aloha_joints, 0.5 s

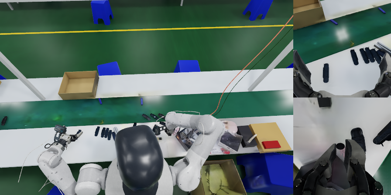R joints 40 -60 -71 -111 -6 -26 36, 354 -240 51, -1 1 -100, 100 -2 -1, 14. L joints 109 -73 -146 -119 19 -49 -66, 351 451 247, 90 -34 -28, -35 -94 0, 126. Camera -102 -30 1280, 56 -3 -83, -6 -100 0
[1.907, -1.279, -2.550, -2.077, 0.324, -0.854, -1.153, 1.00, 0.696, -1.049, -1.240, -1.945, -0.106, -0.459, 0.621, 0.11]

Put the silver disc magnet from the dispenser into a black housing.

[1.907, -1.279, -2.550, -2.077, 0.324, -0.854, -1.153, 1.00, 0.491, -1.203, -1.153, -1.511, 0.340, -0.375, 0.782, 0.07]
